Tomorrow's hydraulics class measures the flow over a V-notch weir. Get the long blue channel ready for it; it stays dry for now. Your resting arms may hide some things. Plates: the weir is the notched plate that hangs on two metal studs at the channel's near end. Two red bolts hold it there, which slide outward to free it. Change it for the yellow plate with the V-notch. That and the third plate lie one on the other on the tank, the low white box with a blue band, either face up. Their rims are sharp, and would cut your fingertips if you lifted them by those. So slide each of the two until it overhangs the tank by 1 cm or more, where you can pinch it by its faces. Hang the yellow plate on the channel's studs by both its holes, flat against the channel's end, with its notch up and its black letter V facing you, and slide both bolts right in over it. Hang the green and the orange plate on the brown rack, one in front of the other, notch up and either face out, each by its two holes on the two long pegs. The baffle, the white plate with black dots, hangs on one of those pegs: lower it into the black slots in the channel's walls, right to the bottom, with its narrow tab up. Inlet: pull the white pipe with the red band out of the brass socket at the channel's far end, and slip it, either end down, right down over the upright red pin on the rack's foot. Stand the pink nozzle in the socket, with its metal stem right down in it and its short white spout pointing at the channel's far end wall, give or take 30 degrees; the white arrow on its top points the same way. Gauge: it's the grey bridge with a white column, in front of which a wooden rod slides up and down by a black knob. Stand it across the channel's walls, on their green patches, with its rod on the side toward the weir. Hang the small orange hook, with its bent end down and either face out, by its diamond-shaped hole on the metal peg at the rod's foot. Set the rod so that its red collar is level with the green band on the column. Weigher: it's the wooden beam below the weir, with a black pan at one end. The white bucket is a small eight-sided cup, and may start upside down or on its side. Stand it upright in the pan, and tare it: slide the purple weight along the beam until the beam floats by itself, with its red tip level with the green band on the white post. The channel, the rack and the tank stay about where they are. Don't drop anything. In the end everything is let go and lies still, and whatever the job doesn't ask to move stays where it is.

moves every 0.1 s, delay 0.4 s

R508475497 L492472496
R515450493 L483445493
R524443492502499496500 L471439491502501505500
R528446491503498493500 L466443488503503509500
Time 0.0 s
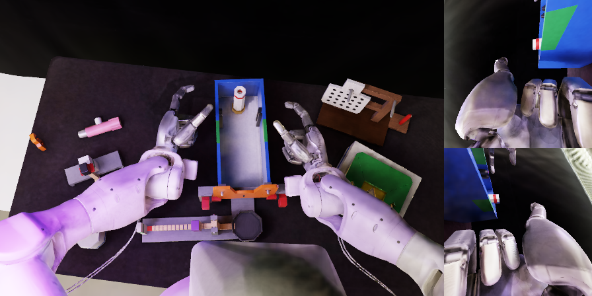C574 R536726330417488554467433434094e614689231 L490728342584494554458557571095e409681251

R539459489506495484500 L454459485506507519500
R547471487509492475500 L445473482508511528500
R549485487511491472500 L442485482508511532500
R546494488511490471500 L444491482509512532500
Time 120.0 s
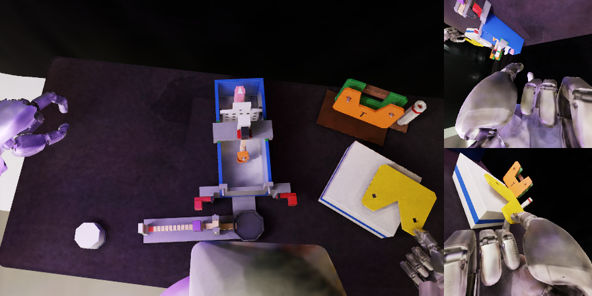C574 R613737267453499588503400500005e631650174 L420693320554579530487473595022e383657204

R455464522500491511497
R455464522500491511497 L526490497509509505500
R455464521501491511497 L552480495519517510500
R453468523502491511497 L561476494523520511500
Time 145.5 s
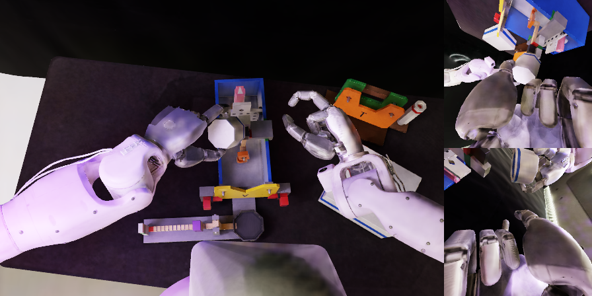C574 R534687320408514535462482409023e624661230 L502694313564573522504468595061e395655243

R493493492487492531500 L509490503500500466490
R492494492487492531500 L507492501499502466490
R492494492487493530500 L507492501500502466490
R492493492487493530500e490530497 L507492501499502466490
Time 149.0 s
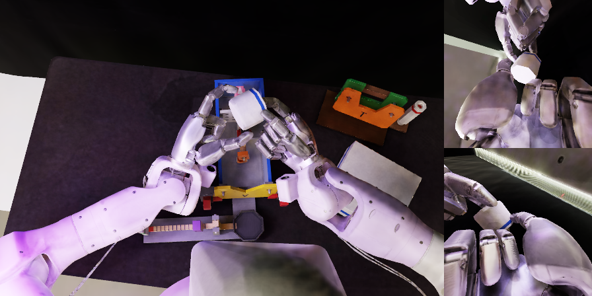C574 R520674316425438523527440425001e616684233 L510683317595481526471487595079e407688243

L485504491
L481506490
L481506489e490505477
R500515482511496492500e504507490 L464506493498499508500e476486471
R499530463523491484500e508506483 L447508498497498517500
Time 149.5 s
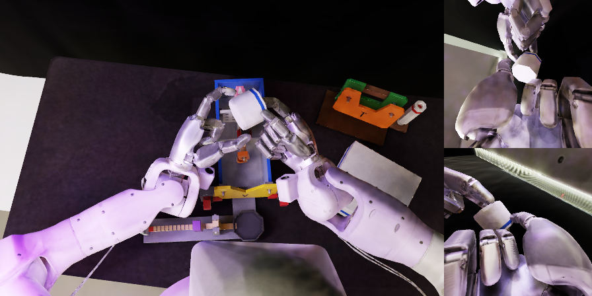C574 R520674316425438523527440425001e616684232 L507683315595481526471488595079e405687240

R500536459522492478500 L437506502497498523500
R500533461520495474500 L435506504496498525500
R500532463520498473500 L433505505496497526500
R499532464519498473500 L433505504497497527500
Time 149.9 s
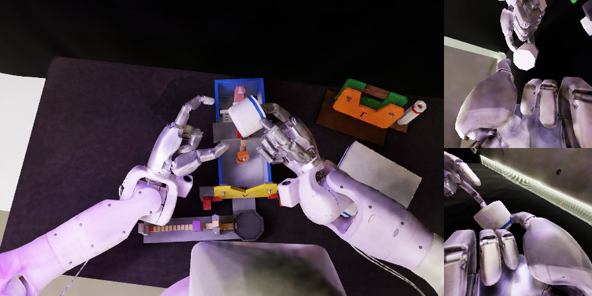C574 R519680308417445508525450417001e618684229 L493686312596493527472486595079e396679231

R499531464519498472500 L433505504497498527500
R500531463519498472500e513489481 L433505505496498526500
R500533463519498473500e511491481 L433504505496497526500
R500535464519498473500 L433504505497497526500
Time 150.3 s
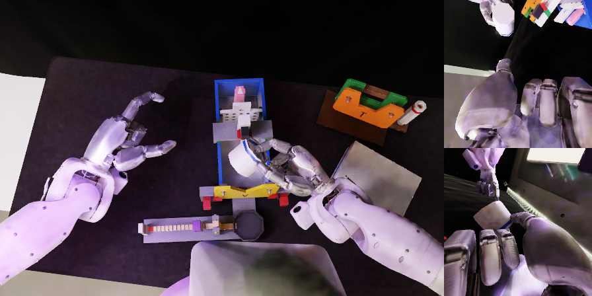C574 R518695291402484491513468406001e623680222 L465689315590531530476479595079e385657219

R500544467518498475500 L433505504497498526500
R500552470516498478500 L434505504496498526500
R499557474513498483500 L463502503498498514500
R499559478511498486500 L491499501500499503500
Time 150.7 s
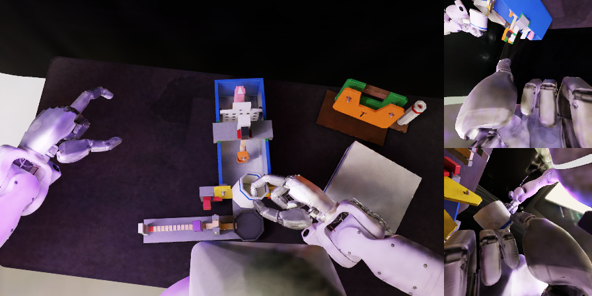C574 R516709275405530490508491401001e627677216 L437691318570564530482475595079e384643211

R499542488505499493500
R499524497
R499511500
R500503500
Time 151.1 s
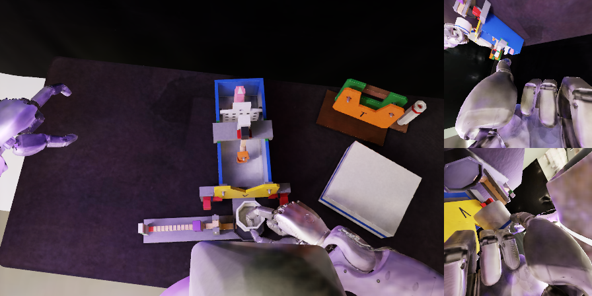C574 R516733264418557496511509401001e627678215 L421693320554579530486473595079e384640209

R500499500
hold
hold
hold
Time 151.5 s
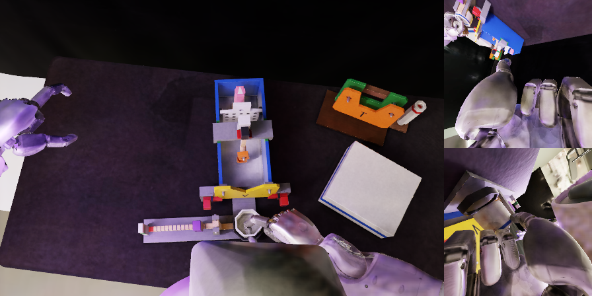C574 R516739263419558496512509401001e625682217 L421693320554579530486473595079e384640209

hold
R500502500
R501503500500500499500
R500502500
R500502500
R500503500
R500502500
R500502499
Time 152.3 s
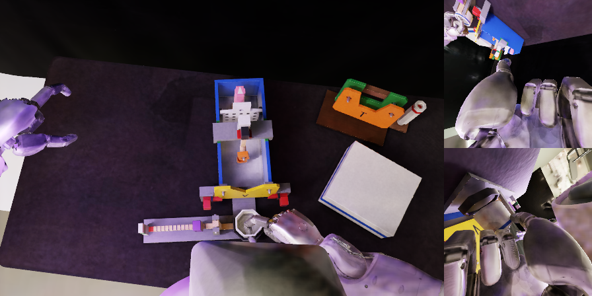C574 R516740263419559496511509401001e625682217 L421693320553579530486473595079e384639209

R500503499
R500503500
R500503500
R499503499
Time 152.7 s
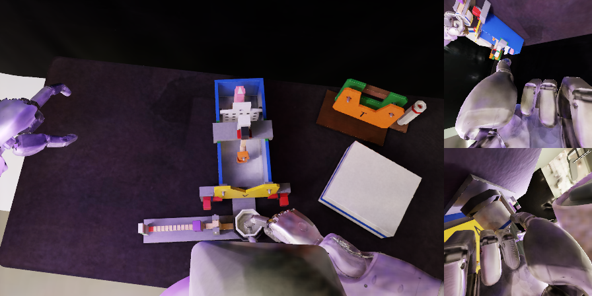C574 R516741263419559496511509401001e625682217 L421693320553579530486473595079e384639209

R499503499
R500503500
R500503500
R500503499
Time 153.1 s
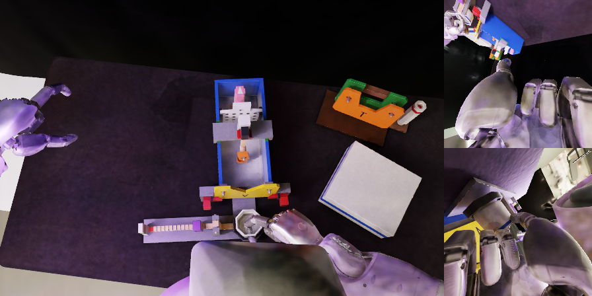C574 R516742263419559496511509401001e624683217 L421693320553579530486473595079e384639209

R500502499
hold
hold
hold
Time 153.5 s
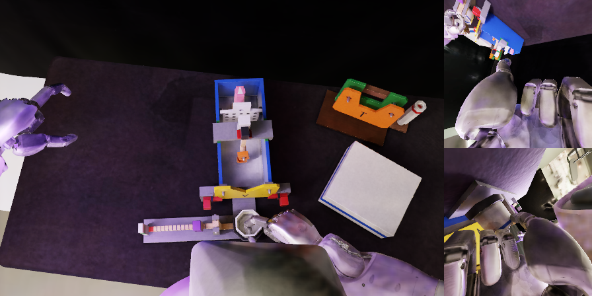C574 R516743263419559496511509401001e624683218 L421693320553579530486473595079e384639209

hold
R500501500500501500522
R500500500501501500522
R500500500500500500515
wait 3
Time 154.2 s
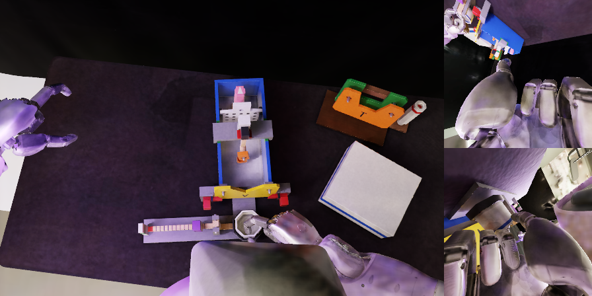C574 R516743263419559497511509401018e624683218 L421693320553579530486473595079e384639209

hold
R507495501 L509500495488500490460
R515490501 L519501489476500481460
R523485505501501499500 L523501487473501478483
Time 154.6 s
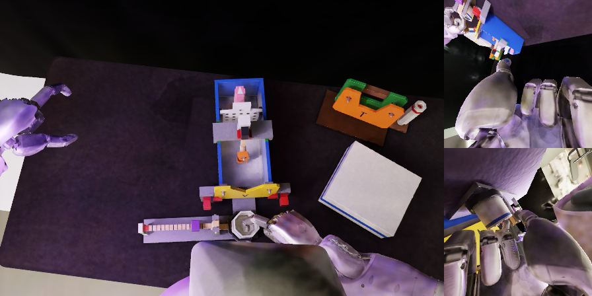C574 R516744263419559496511509401020e624683217 L421693320553579530486473595079e384640209

R528482509501502498500 L523500487473501478500
R538477519502504496500 L525500486474502477500
R546473528503506494500 L526500485474503477500
R550472531503508494500 L526501484473502478500
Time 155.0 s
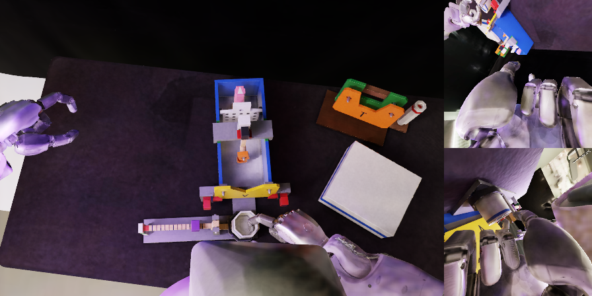C574 R521740264419559497511509401020e627679213 L427693316570571508484505599038e384642211

R550471531503508494500 L527502484473500479500
R550471531503507494500 L526508482472494483500
R550471530503507494500 L525512481470488488500
R549471530503507494500 L521516482471483496500
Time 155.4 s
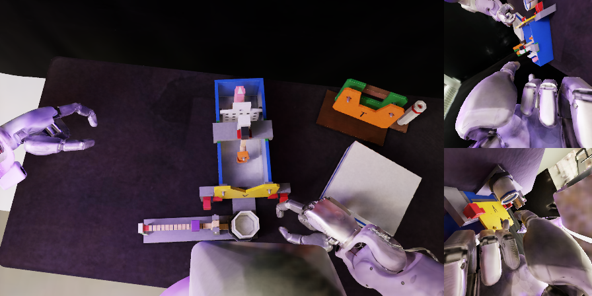C574 R540729273424565505503512401020e632669203 L437693309588543481495548588038e384647214

R549471531503507494500 L519519482472480502500
R549471531503507493500 L518520482472479504500
R549471530503507493500 L518521482473479504500
R549471530503507494500 L518521482473479504500
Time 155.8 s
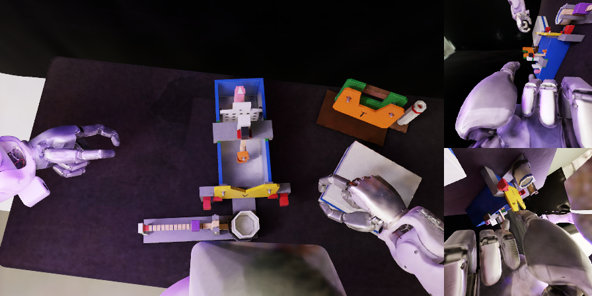C574 R562717285431571515495515401020e633662193 L448698301597519484493581558038e384646213

R549471530503507494500 L518520482473479504500
R549471530503507494500 L519520483473478504500
R548471530504507494500 L519520483472478504500
R527483517502504497500 L521526478468477504500e508478534
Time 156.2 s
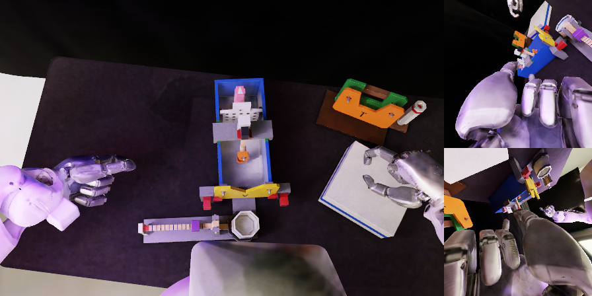C574 R583704297441577524486520403020e633659190 L455707293597525507474595515038e384639211

R506496504 L525529475465475505500e507492537
L527530473464474505500e510494545
L526530472463473505500e517489552
L525528474465476505500e521489554
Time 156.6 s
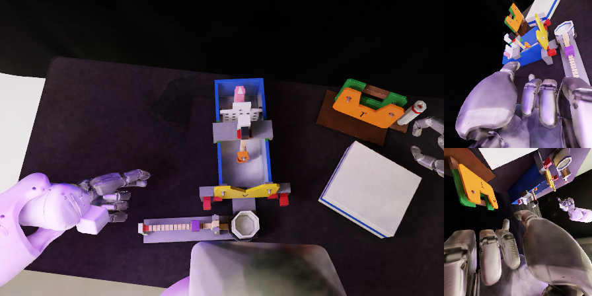C574 R601694307449580532479525405020e634659191 L461713288590536524470592475038e386635217

L523526477468477505500e523494551
L520524479470478505500
L519523481471479505500
L519522482472479505500
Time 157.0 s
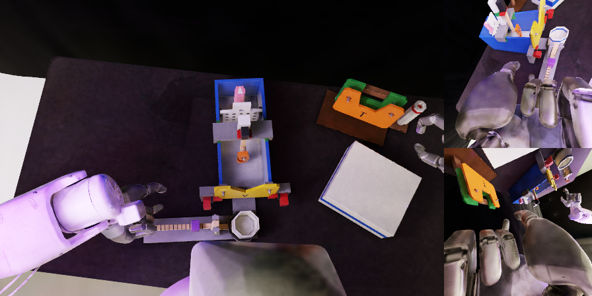C574 R601694307449580532479525405020e634659191 L470723278576556532482567428038e392631233

L519521482473479505500
L510512489485489502500
L502504497496498500500
hold
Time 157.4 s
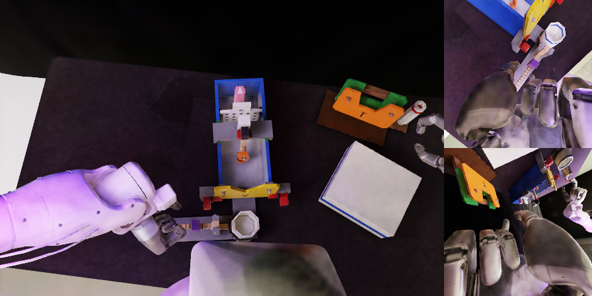C574 R601694307449580532479525405020e634659191 L478733270560575527506529404038e401632249

hold
hold
hold
L504506502
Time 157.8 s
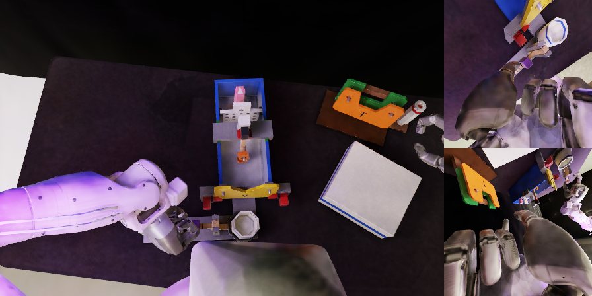C574 R601694307449580532479525405020e634659191 L481736267556580523516517403038e403639253

L509513504
L510516504
L510515504
L506509503
L502503501
hold
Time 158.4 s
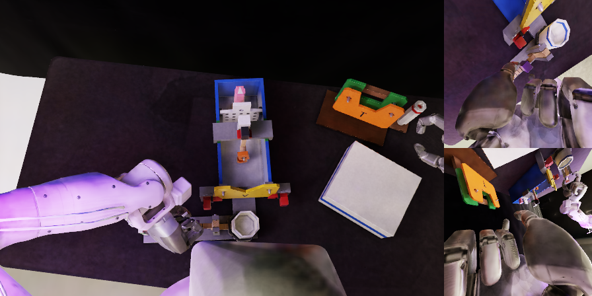C574 R601694307449580532479525405020e634659191 L483740268556579524516518403038e403645254

hold
hold
L500500500500500500478
L500500500500500500478
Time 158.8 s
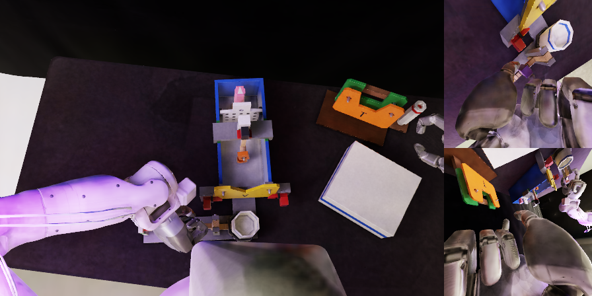C574 R601694307449580532479525405020e634659191 L485742269556579524517518403038e403650254

L500500500500500500491
L500500500500500500495
L500500500500500500495
L500500500500500500495
L496500500500500499505
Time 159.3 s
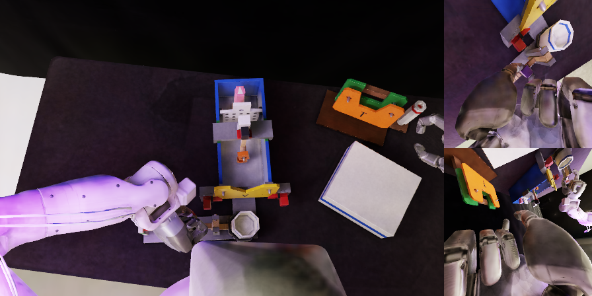C574 R601694307449580532479525405020e634659191 L485742269556579525517518403024e402649254

L492501499
L489501499500500498500
L489501499
L489501499500500498500
L489501499
L489501499500500499500
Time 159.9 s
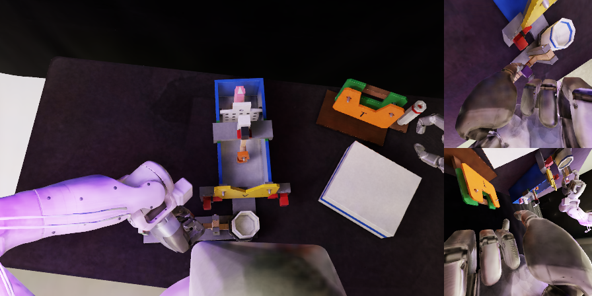C574 R601694307449580532479525405020e634659191 L482742269558578525517518403024e401648253

L489501499500500498500
L489501499
L489501499500500498500e499491497
L489501499e499490498
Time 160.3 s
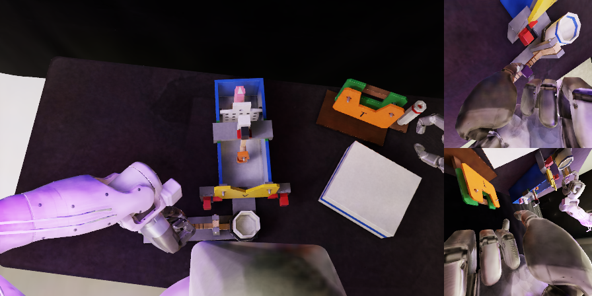C574 R601694307449580532479525405020e634659191 L478743268560576525518517403024e400646250

L489501499501500498500
L494501500
Le502496502
Le503495504
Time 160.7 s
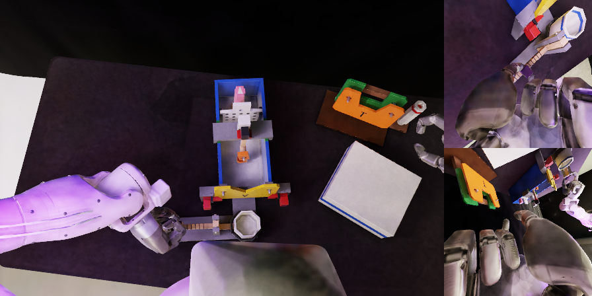C574 R601694307449580532479525405020e634659191 L473743268562575525518517403024e398643248

hold
hold
hold
L500500500500500500518
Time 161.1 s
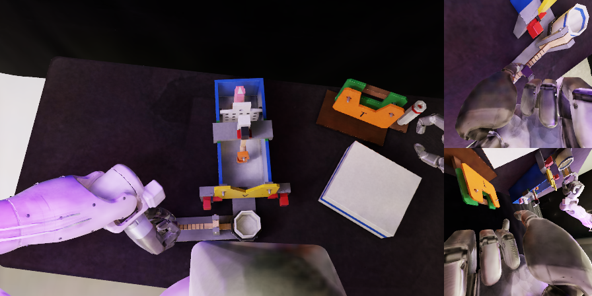C574 R601694307449580532479525405020e634659191 L472743268563574525518517403024e398642247

L500499500500500500518
L500499500500500500511
Le502497502
Le502497503
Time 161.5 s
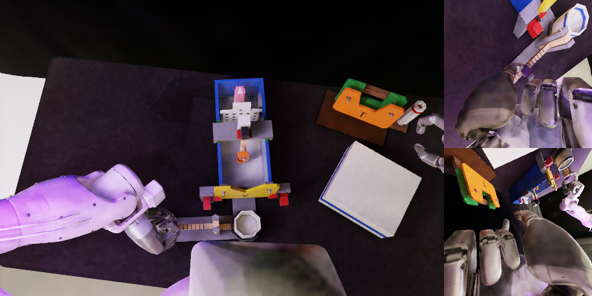C574 R601694307449580532479525405020e634659191 L472743268563574525519517403028e398642248

hold
hold
hold
hold
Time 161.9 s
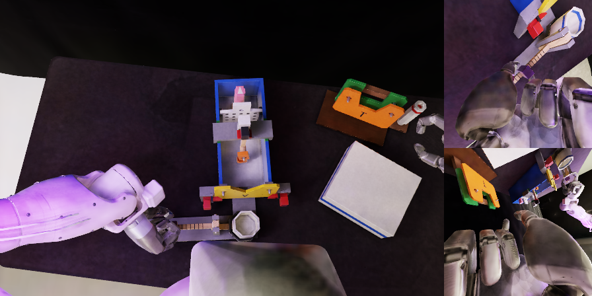C574 R601694307449580532479525405020e634659191 L472743268563574525519517403038e398641248

L500496499499500505500
L499493499499500509500
L499495500500500506500
hold
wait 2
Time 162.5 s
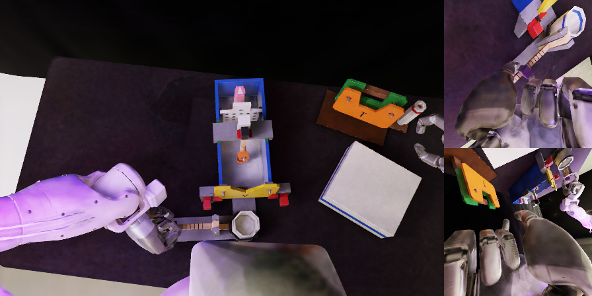C574 R601694307449580532479525405020e634659191 L472742268558578525518518403038e399640249

L500500500500500500478
L500500500500500500478
L500500500500500500490
L500500500500500500495
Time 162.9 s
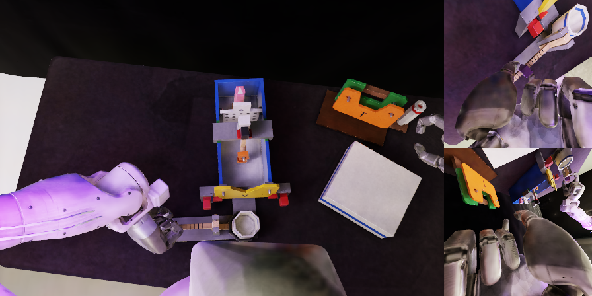C574 R601694307449580532479525405020e634659191 L472741268557578525518518403038e400638250

L500500500500500500495
L500500500500500500495
L496502500500500498505
L491503499500500497500
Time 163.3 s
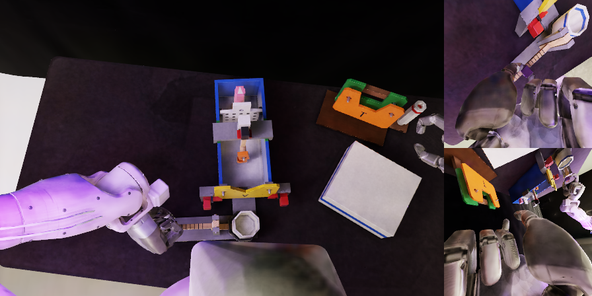C574 R601694307449580532479525405020e634659191 L472741268557578525518518403024e399638249

L489503499500500497500
L489503499500500497500
L489503499500500497500
L489503499500500497500e497499494
L494502499e500497499
hold
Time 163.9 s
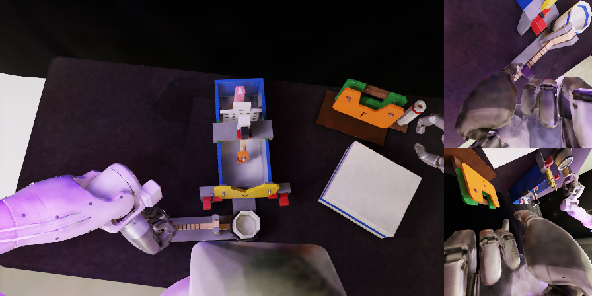C574 R601694307449580532479525405020e634659191 L468742268561576525518518403024e397640246

hold
hold
L500500500500500500518
L500500500500500500518
